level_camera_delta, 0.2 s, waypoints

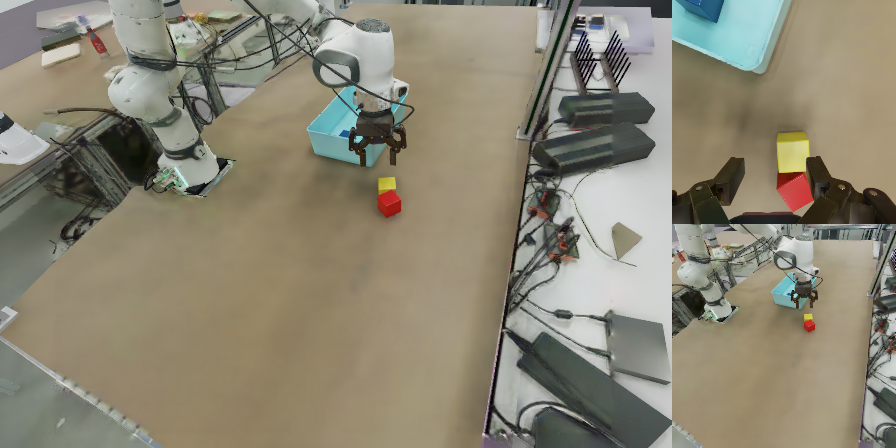R 48 627 767, 1 100 0, 100 -1 -9, 64. Camera 734, -9 75 66, 99 11 0

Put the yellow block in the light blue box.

R518534486501494501499
